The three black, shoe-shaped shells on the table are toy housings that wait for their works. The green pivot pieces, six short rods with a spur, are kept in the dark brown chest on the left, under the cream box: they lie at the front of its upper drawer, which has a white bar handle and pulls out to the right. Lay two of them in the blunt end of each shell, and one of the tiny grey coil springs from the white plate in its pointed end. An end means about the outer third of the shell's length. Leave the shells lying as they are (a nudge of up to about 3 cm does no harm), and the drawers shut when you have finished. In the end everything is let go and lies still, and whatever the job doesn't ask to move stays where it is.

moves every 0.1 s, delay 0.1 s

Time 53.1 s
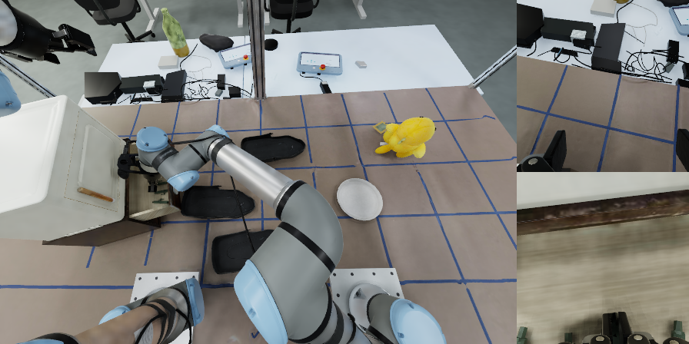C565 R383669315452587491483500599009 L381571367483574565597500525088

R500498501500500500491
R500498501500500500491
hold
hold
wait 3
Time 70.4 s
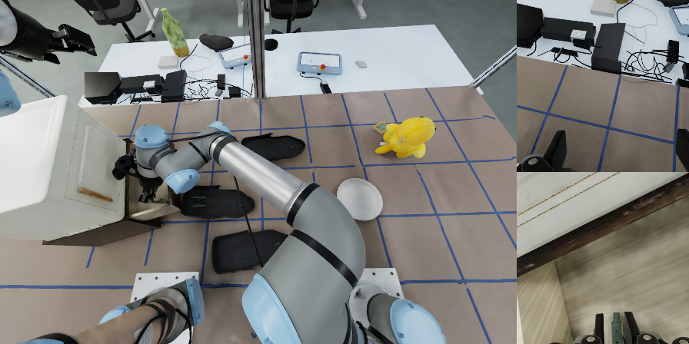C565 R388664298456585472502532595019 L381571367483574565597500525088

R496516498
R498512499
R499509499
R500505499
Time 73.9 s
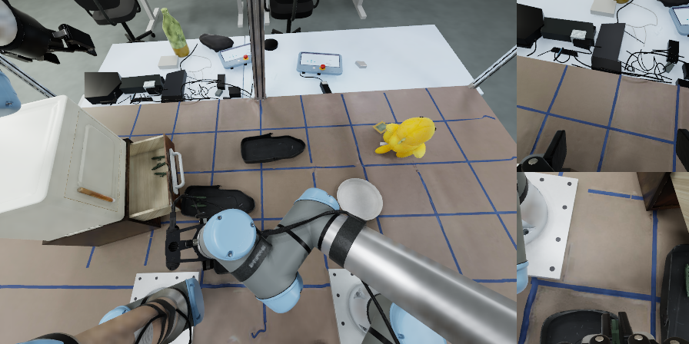C565 R452649255455589501483490598009 L381571367483574565597500525088

R515558491503499501491
R509561495
R505563497
R503563499
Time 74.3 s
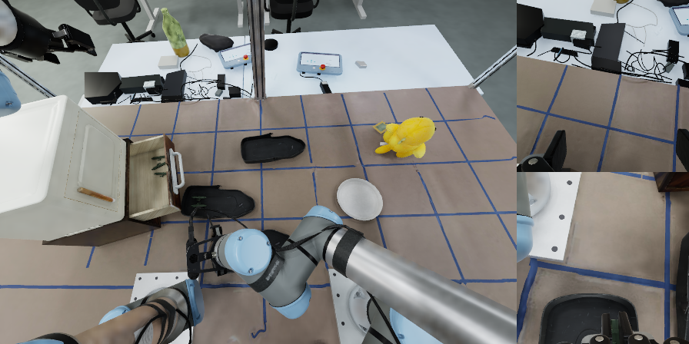C565 R454662253455589503483488598009 L381571367483574565597500525088

R502563500
R501563500
R501563500
R501562500
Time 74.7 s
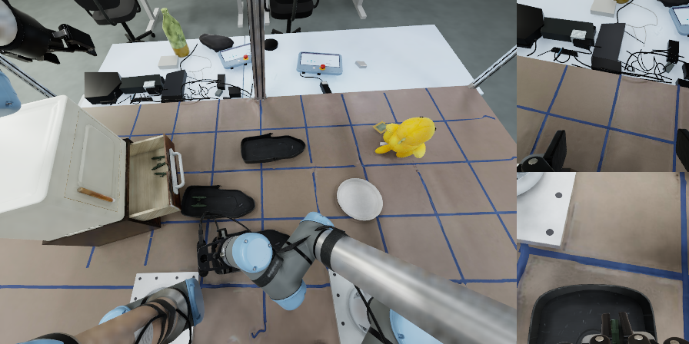C565 R455677253455589503483488598009 L381571367483574565597500525088

R501553500
R501544500
R501534500
R500527500
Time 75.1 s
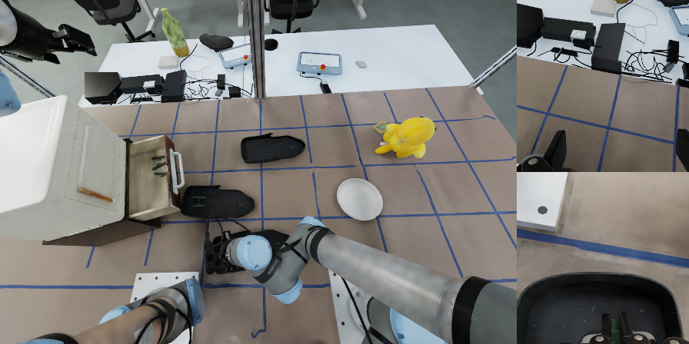C565 R455691253455589503483488598009 L381571367483574565597500525088

R500518500
R500511501
R500506501
R500503501
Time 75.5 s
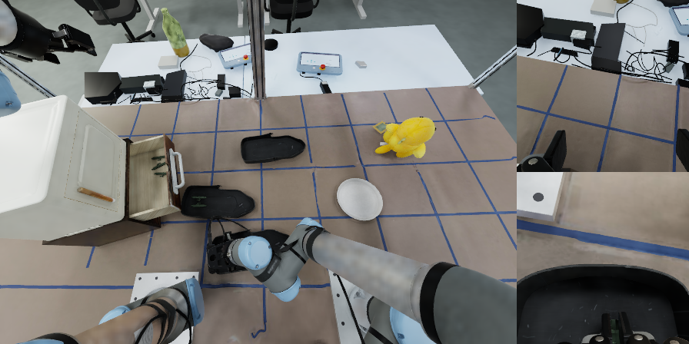C565 R455694253455589503483488598009 L381571367483574565597500525088

hold
hold
hold
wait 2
R501499500500500500514
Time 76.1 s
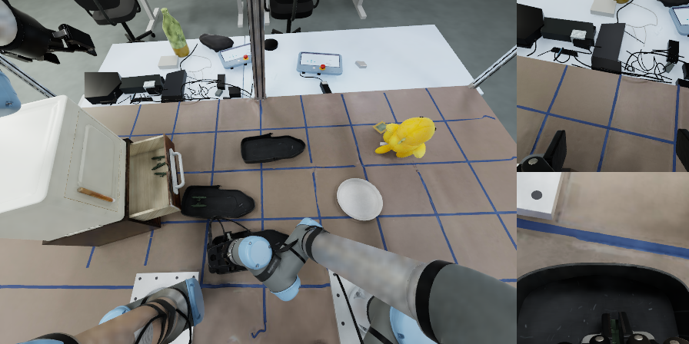C565 R455694253455589503483488598009 L381571367483574565597500525088

R500499500500500500510
R500482499500500500510
R500464499500500500510
R496437504
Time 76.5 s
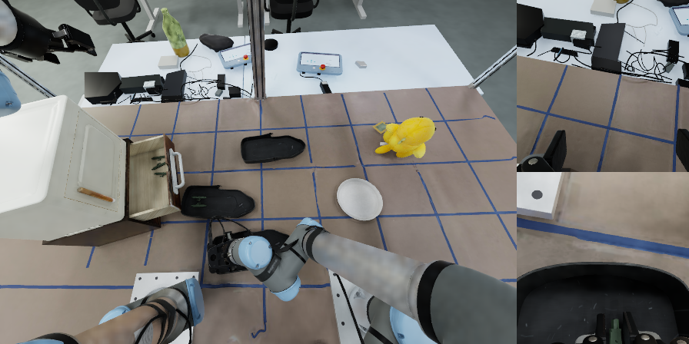C565 R455693253455589503483488598020 L381571367483574565597500525088

R492416509
R480408523
R470405536
R460409549
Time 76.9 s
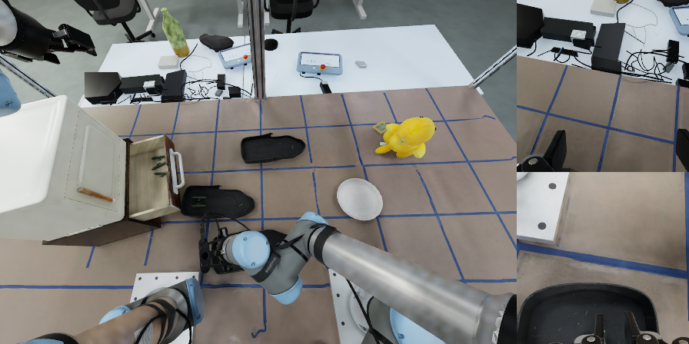C565 R452674256455589503483488598019 L381571367483574565597500525088

R452413559
R446419566501499500500
R442424570
R438438576501496501500
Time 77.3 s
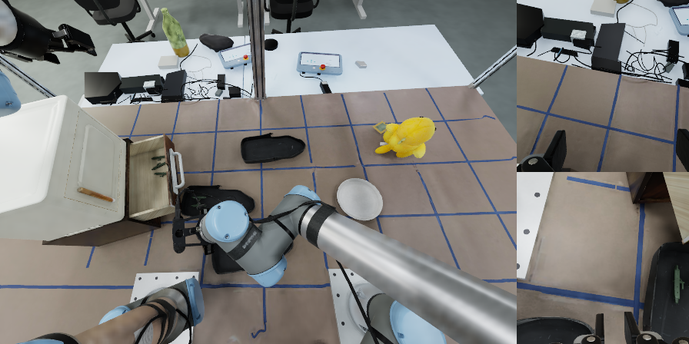C565 R438651273455589503482488598019 L381571367483574565597500525088

R434449580501494501500
R431465585502492502500
R428478588502490503500
R426488590503488504500
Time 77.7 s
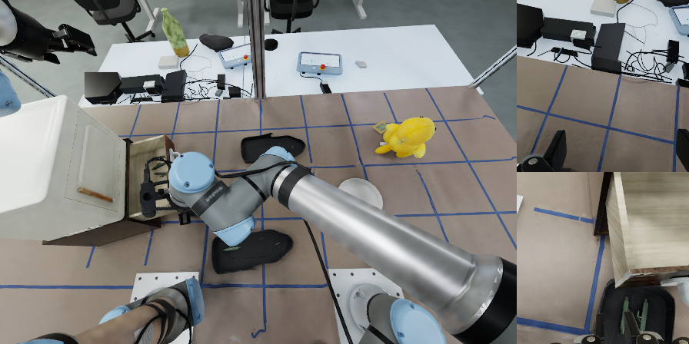C565 R424642291454589501477487596019 L381571367483574565597500525088

R425495591503487504500
R425498591503486504500
R425501591503486504500
R430513584502489503500
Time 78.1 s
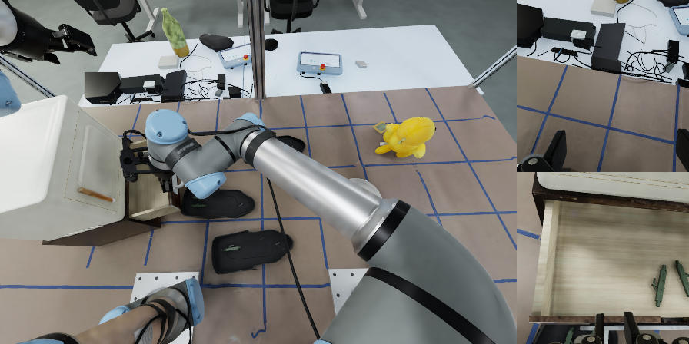C565 R406640313451587498467483593019 L381571367483574565597500525088

R436525577502491503500
R445537558501494502500
R452545541501497501500
R462544524
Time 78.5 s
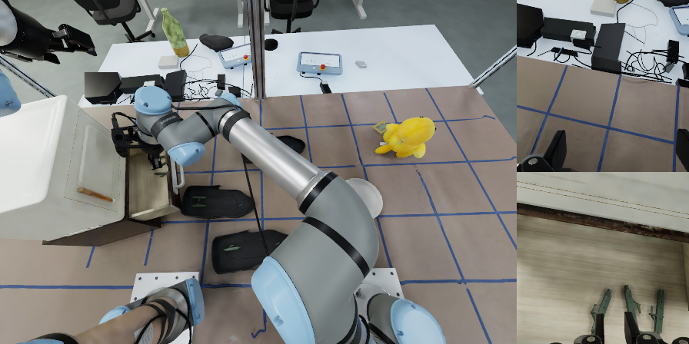C565 R390648331449586496461481590019 L381571367483574565597500525088

R470539512
R479528505
R487518502
R492510500
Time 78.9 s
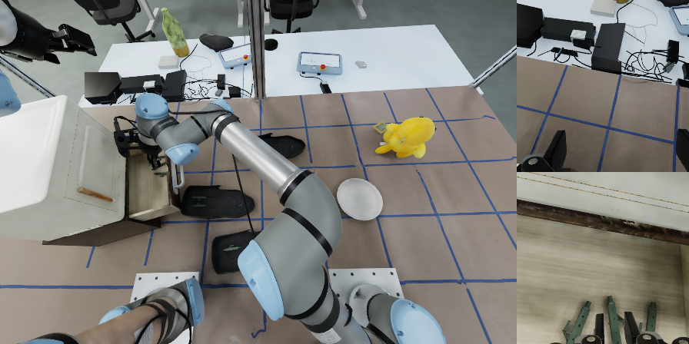C565 R384655334449586496461481590019 L381571367483574565597500525088

R496505500
R498502500
hold
hold
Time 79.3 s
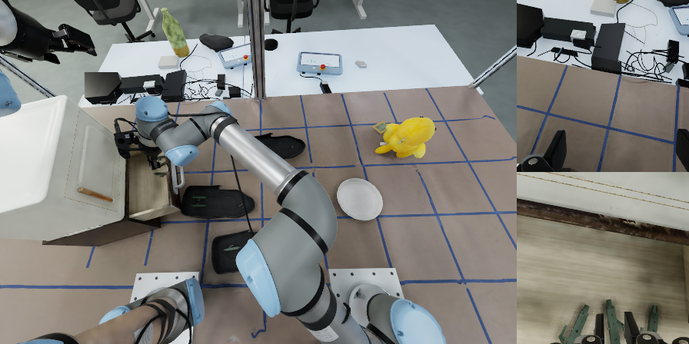C565 R383657334449586496461481590019 L381571367483574565597500525088

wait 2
R495505499
R491511499
R488516499
R485519499
R484521499
R483522499
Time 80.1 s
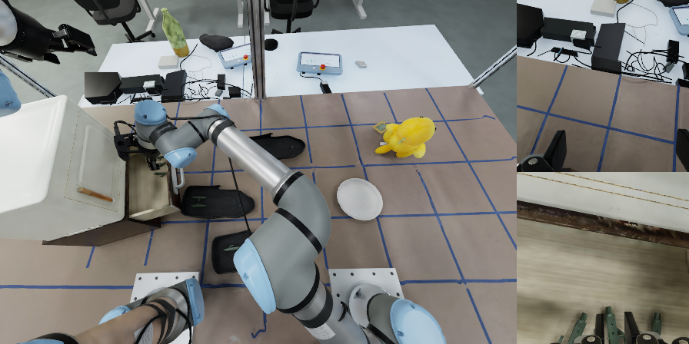C565 R380660333449586496461481590019 L381571367483574565597500525088

R487521499
R490520499
R494519499
R497517500
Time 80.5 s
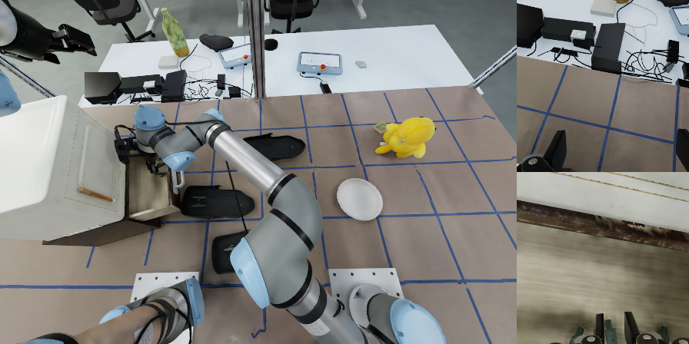C565 R377666333449586496461481590019 L381571367483574565597500525088

R498513500
R500509500
R500506499
R501504499
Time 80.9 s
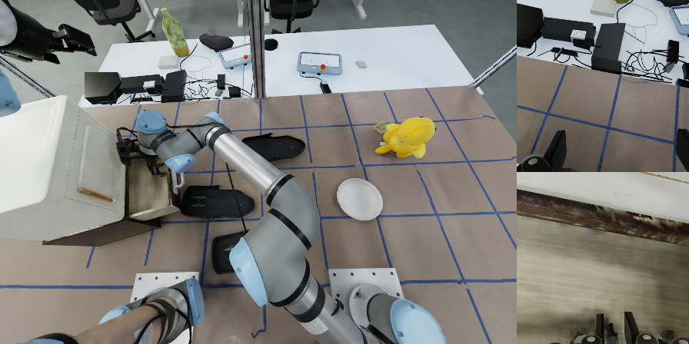C565 R377668333449586496461481590019 L381571367483574565597500525088

R501503499
R501502499
hold
hold
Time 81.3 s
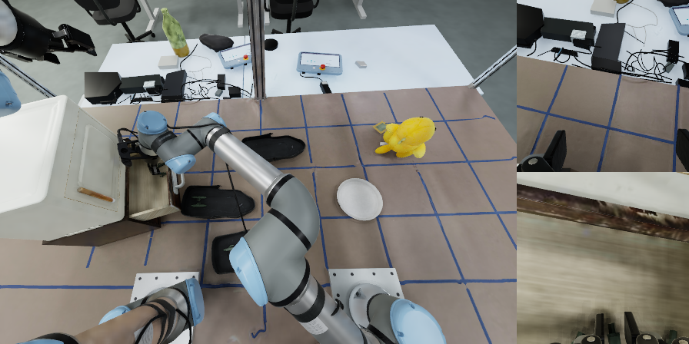C565 R377669333449586496461481590019 L381571367483574565597500525088

hold
hold
hold
R500499500500500500481
R500499500500500500481
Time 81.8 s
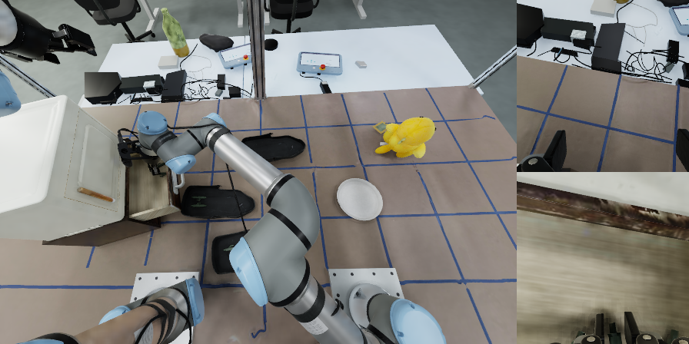C565 R377669333449586496461481590019 L381571367483574565597500525088

R500499500500500500481
hold
R500498501500500500491
R500498501500500500491
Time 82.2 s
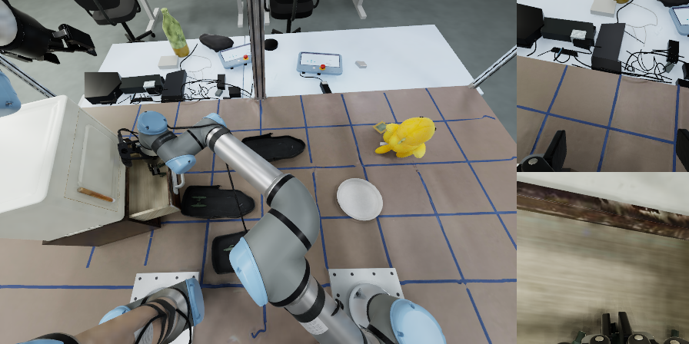C565 R377669333449586496461481590010 L381571367483574565597500525088

R500498501500500500491
hold
hold
hold
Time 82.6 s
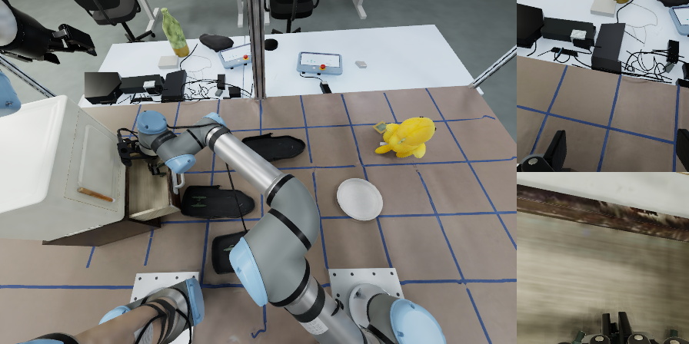C565 R377668333449586496461481590010 L381571367483574565597500525088

hold
hold
hold
R500502499
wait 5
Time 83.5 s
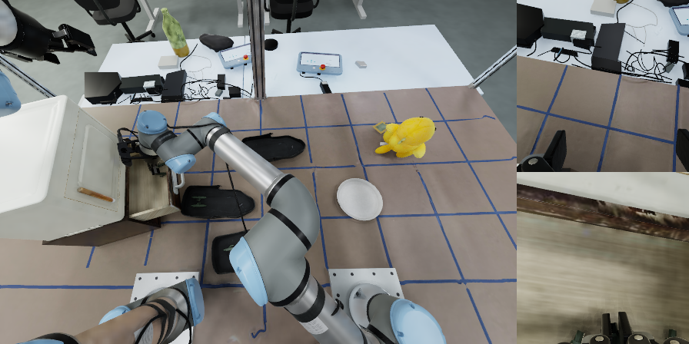C565 R377668333449586496461481590009 L381571367483574565597500525088

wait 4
R501483497
R502467494
R506449481
R509434469
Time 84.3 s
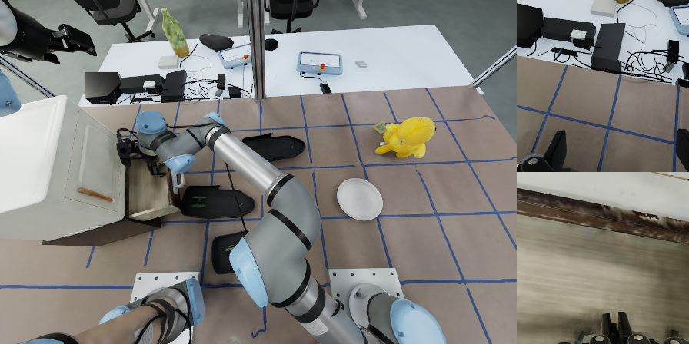C565 R377665332449586496461482590009 L381571367483574565597500525088

R518428457
R526427449
R541437439498501500491
R554449432497503499491
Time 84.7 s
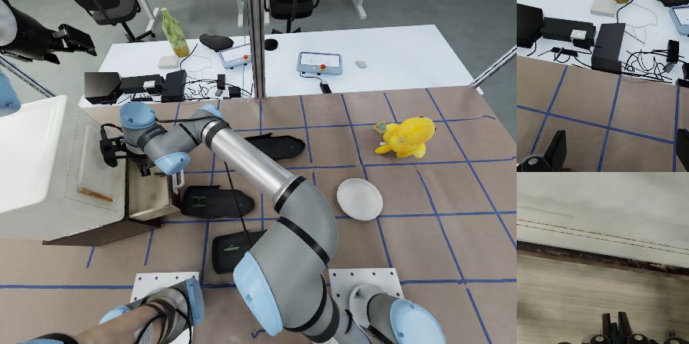C565 R381648321449586496461482590009 L381571367483574565597500525088

R566466426494504498491
R574480421492506498491
R578489418491507497491
R580495416490508497491
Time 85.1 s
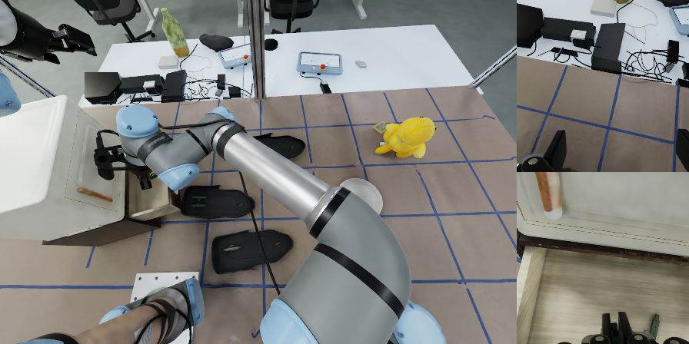C565 R397640303450587493464487592009 L381571367483574565597500525088

R581497415490508497491
R581499415490508497491
R581499415490508497491
R581500415490508497491
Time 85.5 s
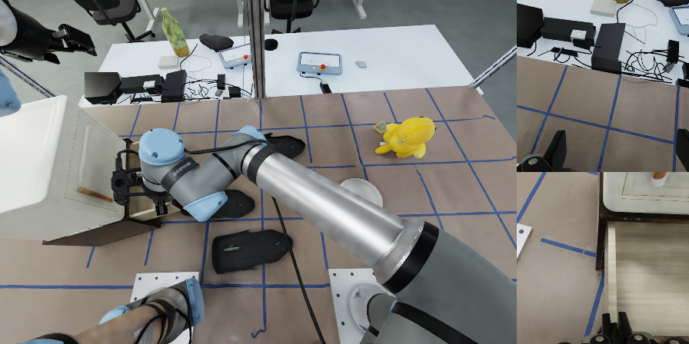C565 R419639280452587488471497596009 L381571367483574565597500525088

R581501415490508497491
R581502416489508497491
R575512422490507497491
R569521429491507497491
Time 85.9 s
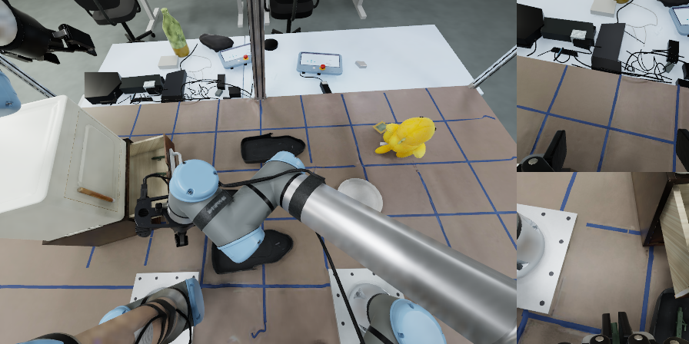C565 R435639262453587484477505597009 L381571367483574565597500525088

R555534444493506498491
R543543456495504498491
R529551470496503499491
R520556480498502500491
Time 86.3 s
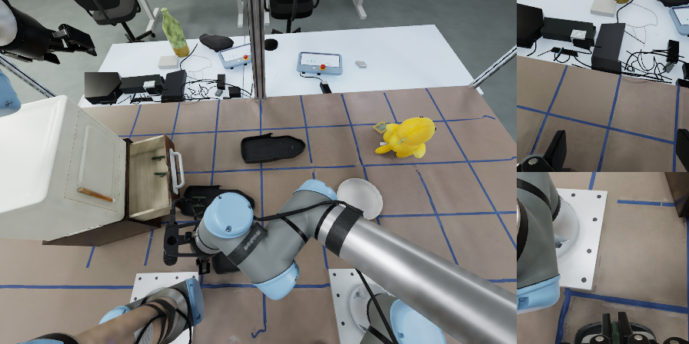C565 R448648249454587481481511598009 L381571367483574565597500525088

R512559488
R507562494
R504563497
R502564499
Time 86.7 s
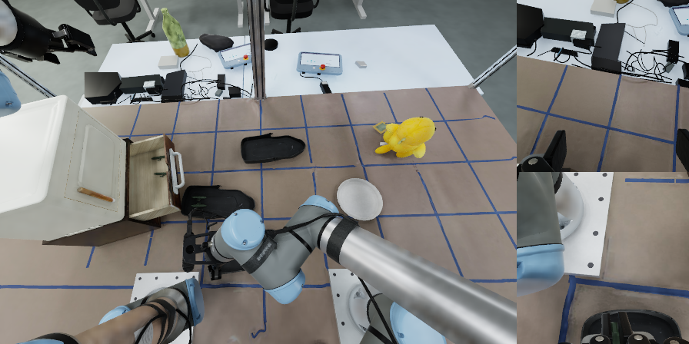C565 R451662246454587481482512598009 L381571367483574565597500525088

R501564500
R501564500
R501563500
R501563500
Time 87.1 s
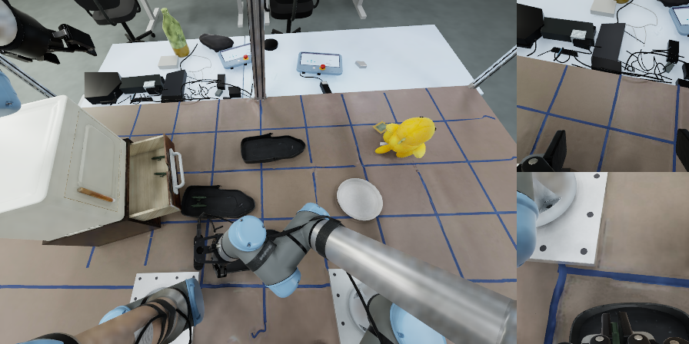C565 R451678246454587481482512598009 L381571367483574565597500525088

R501554500
R501545500
R501534500
R501527500
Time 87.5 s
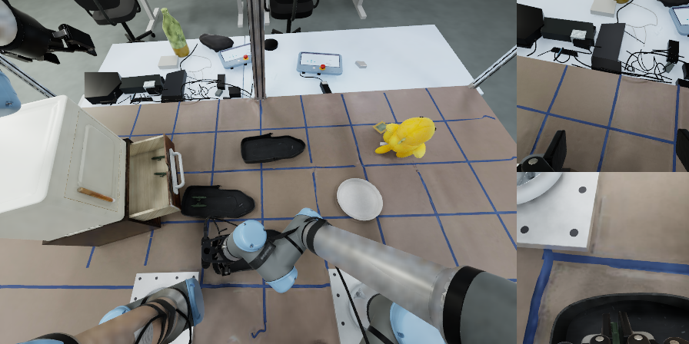C565 R451691246454587481482512598009 L381571367483574565597500525088

R500518501
R500511501
R500506501
R500503501
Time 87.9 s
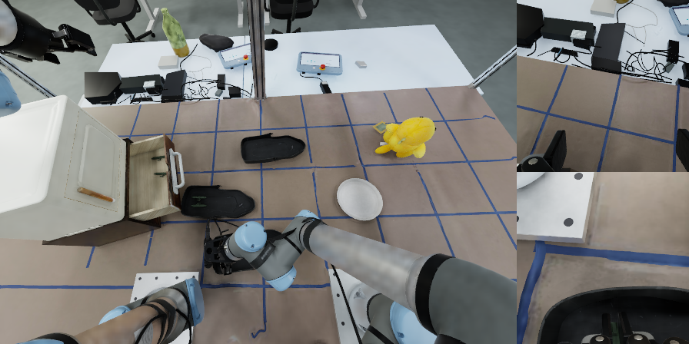C565 R451694246454587481482512598009 L381571367483574565597500525088

R500502500
hold
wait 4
R500500500500500500514
R500499500500500500510
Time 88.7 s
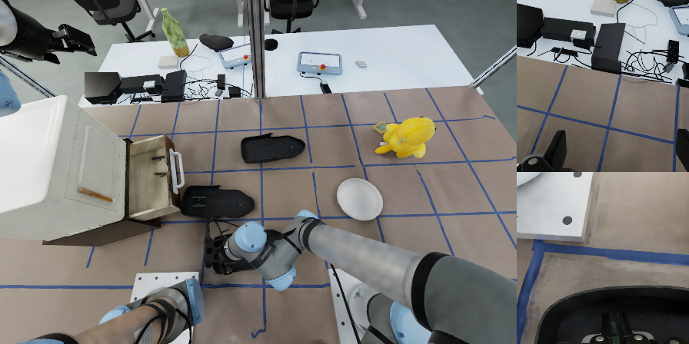C565 R451695246454587481482512598009 L381571367483574565597500525088

R500482500500500500510
R500465500500500500510
R500437501
R499414501
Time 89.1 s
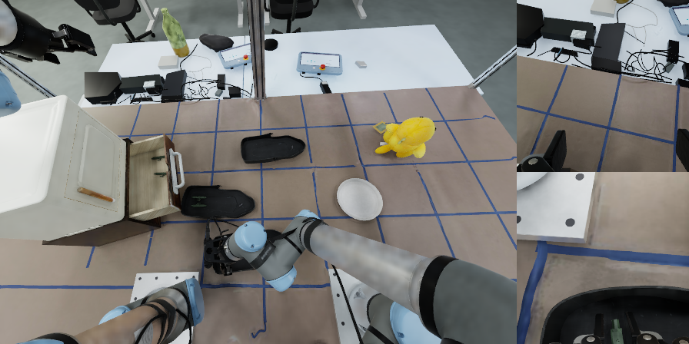C565 R451690246454587481482512598019 L381571367483574565597500525088

R499398501
R500388500
R495386508
R490386515502500500500
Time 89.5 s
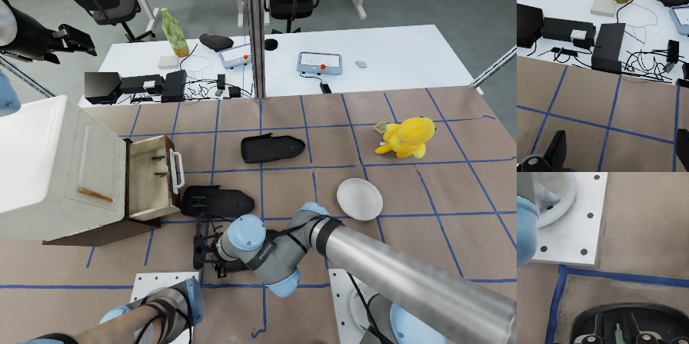C565 R451666246454587481482512598019 L381571367483574565597500525088

R475405537504500501505
R462425556507500502505
R451450574509501503505
R443470586511501503505
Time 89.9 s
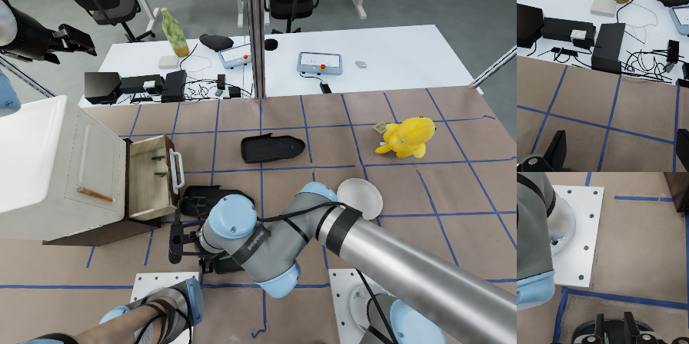C565 R443643258453587485482507598024 L381571367483574565597500525088

R438484593511501504500
R435492597512501504500
R434496599512501504500
R433498599512501504500
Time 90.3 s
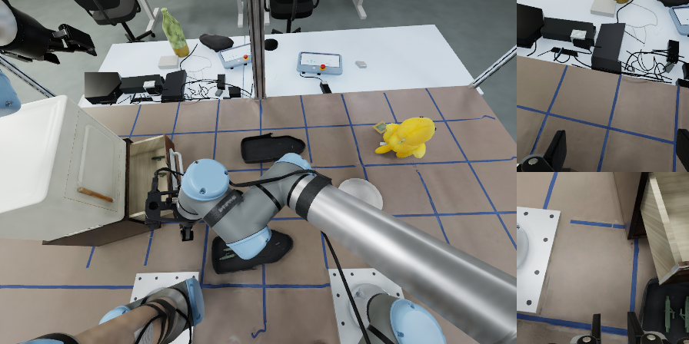C565 R429641278451587493483499599024 L381571367483574565597500525088

R433499600512501504500
R433500600512501504500
R433500600512500504500
R433500599512500504500
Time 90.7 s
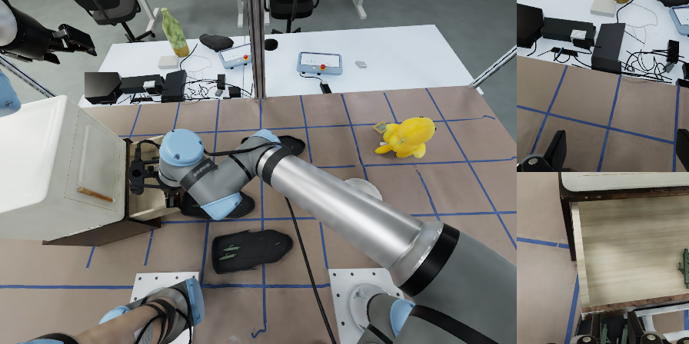C565 R411640305447585503484487598024 L381571367483574565597500525088

R434500599512500504500
R434501598512501503500
R439514590509501503500
R444526582507501502500
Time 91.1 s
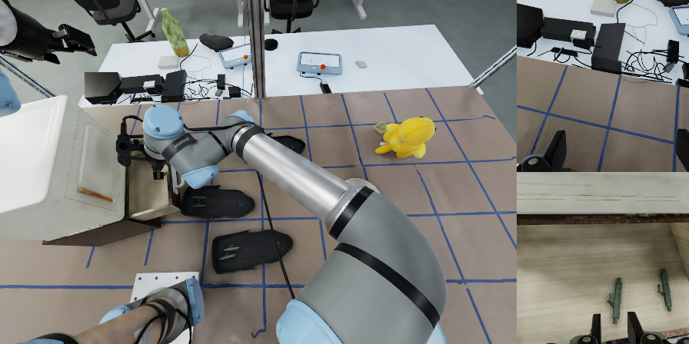C565 R397641326445583510485478596024 L381571367483574565597500525088

R451538564505500501500
R456545548
R464543531
R470538520
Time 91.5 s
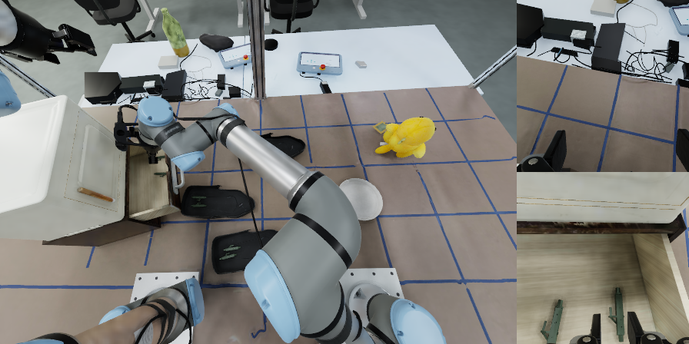C565 R386650342444582513485474596024 L381571367483574565597500525088

R479526510
R487516505
R493509502
R497504501
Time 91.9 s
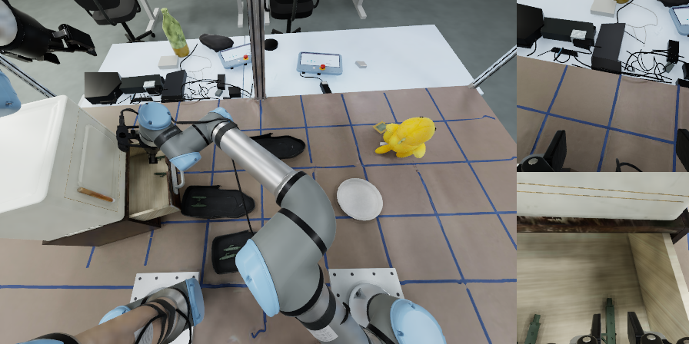C565 R381656344445582513485474595024 L381571367483574565597500525088

R498502500
hold
hold
hold
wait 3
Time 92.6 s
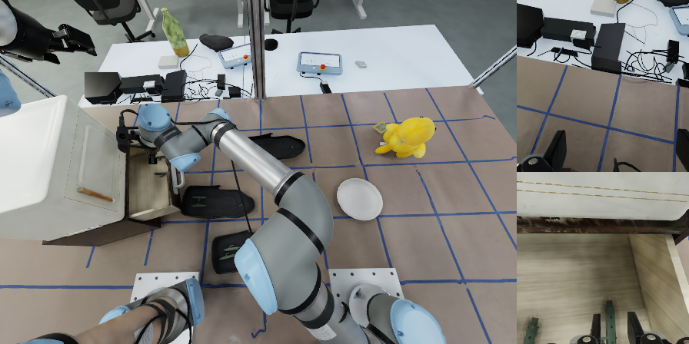C565 R380657344444582514485474595024 L381571367483574565597500525088

R496505501
R491510502
R487515503
R484518504
R483520504
R482521504
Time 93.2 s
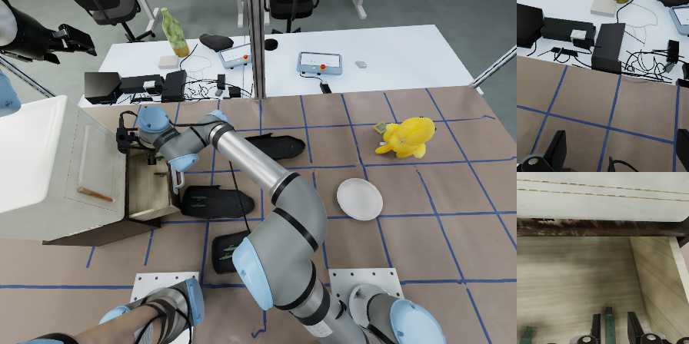C565 R377660345444582514485474595024 L381571367483574565597500525088

R485521503
R489520503
R493519502
R496517501
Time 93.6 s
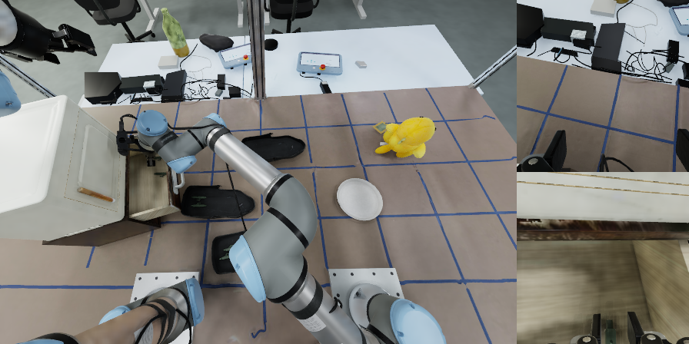C565 R374665346445582514485474595024 L381571367483574565597500525088

R498512501
R499508500
R500505500
R500503500
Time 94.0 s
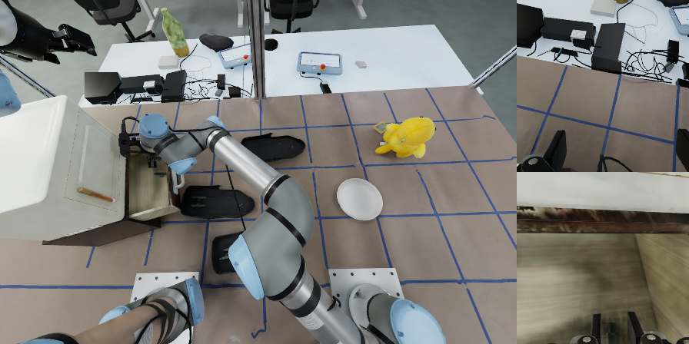C565 R373667346444582514485474595024 L381571367483574565597500525088

R501503500
R501502500
R501502500
hold
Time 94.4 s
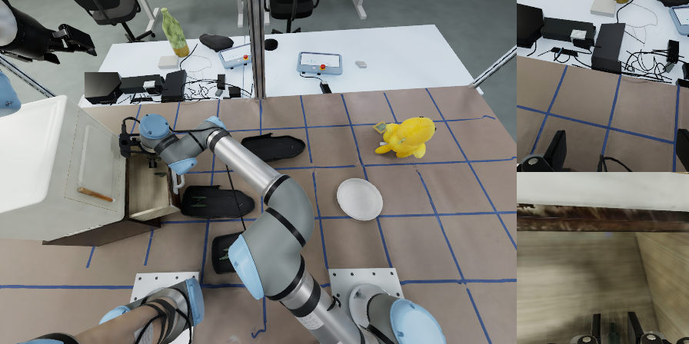C565 R373668346445582514485474595024 L381571367483574565597500525088

hold
hold
hold
hold
R500499500500501500476
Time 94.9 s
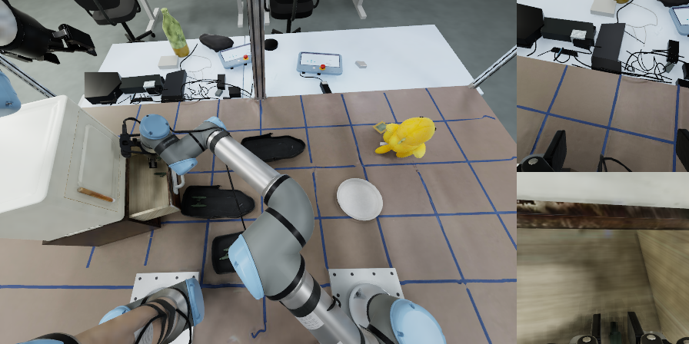C565 R373668346444582513485474595024 L381571367483574565597500525088

R500499500500501500476
R500499500500501500476
hold
R499498500500500500489
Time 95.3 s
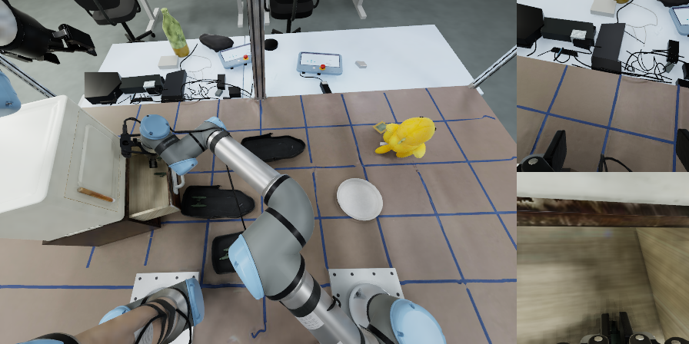C565 R374668346445582514485474596010 L381571367483574565597500525088

R499498499500500500490
R499498499500500500490
R499498499
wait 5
R501484497
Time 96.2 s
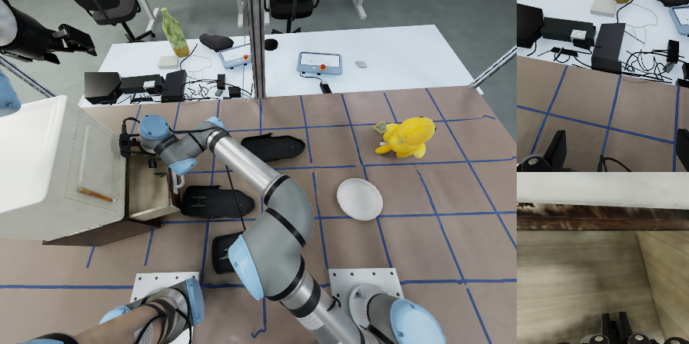C565 R373667345445582514485474596010 L381571367483574565597500525088

R502468493
R506451480
R510438468
R523432467
R535429470
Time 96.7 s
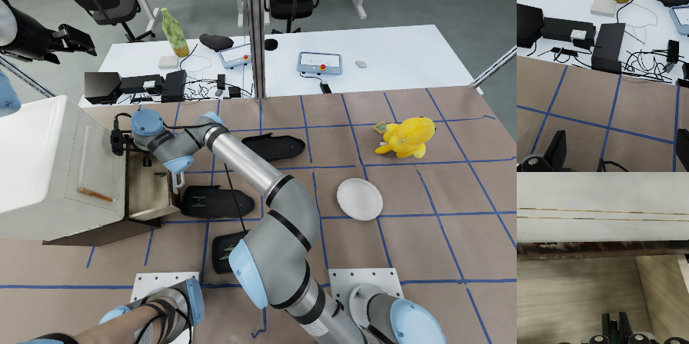C565 R375655341445582514485474595010 L381571367483574565597500525088

R558441488
R576454504
R592474518499500500490
R602488526
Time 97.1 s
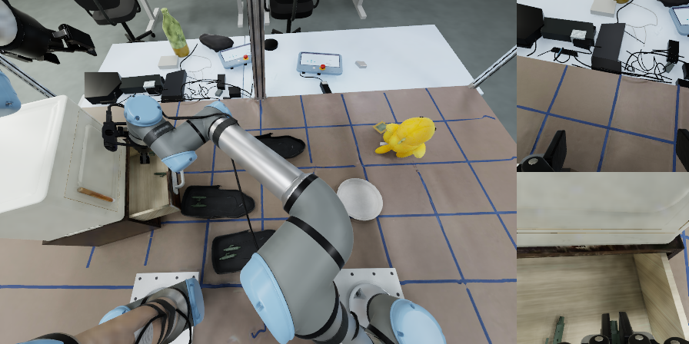C565 R389641338445582514485474595010 L381571367483574565597500525088

R606505529495500500490
R608516531493501499490
R607528530489501499490
R605537530486502498490
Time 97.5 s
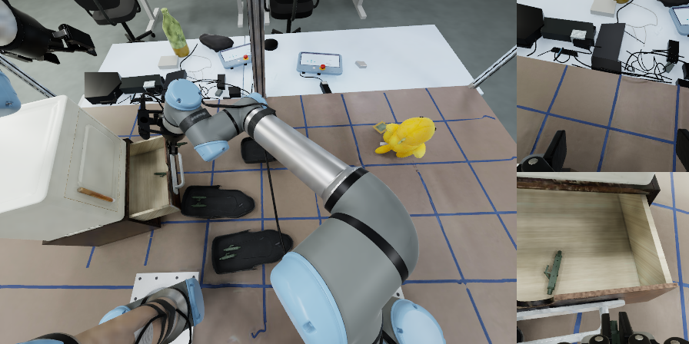C565 R414642346445583511486478596010 L381571367483574565597500525088

R604543529484502498490
R603546529483502498490
R602547529483502498490
R602547529483502498490
